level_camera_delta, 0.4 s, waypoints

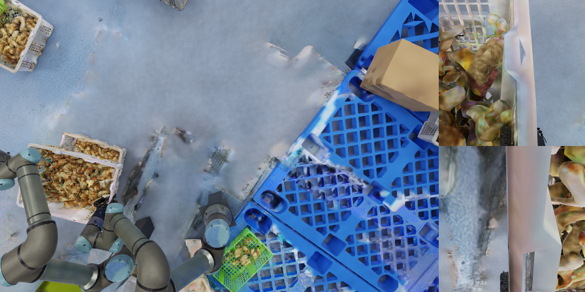R -554 1448 -463, 11 88 46, -96 -3 29, 17. L -997 1446 -331, -11 88 -46, -96 3 29, 16. Camera 1749, 1 99 -13, 100 -1 0

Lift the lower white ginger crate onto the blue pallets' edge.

R506458504500500500483 L507458502500500500484
